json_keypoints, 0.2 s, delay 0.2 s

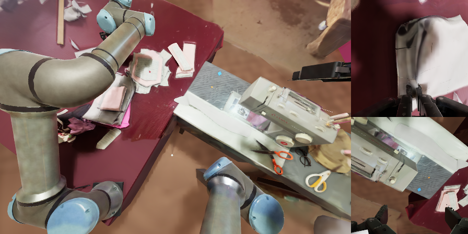R 371 -361 416, 47 0 -88, 3 100 2, 88. L 837 368 52, 0 56 -83, -42 76 51, 9. Camera 183 -8 699, 29 -2 -96, -2 -100 2
{"right": {"points": [314.1, -361.7, 522.4, 369.2, -415.1, 415.5, 372.0, -307.6, 417.4]}, "left": {"points": [836.7, 300.8, 152.1, 830.7, 378.6, 59.8, 842.7, 356.8, 45.1]}}

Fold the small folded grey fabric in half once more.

{"left": {"points": [804.8, 361.7, 226.7, 817.3, 405.6, 115.2, 826.9, 388.5, 111.4]}}
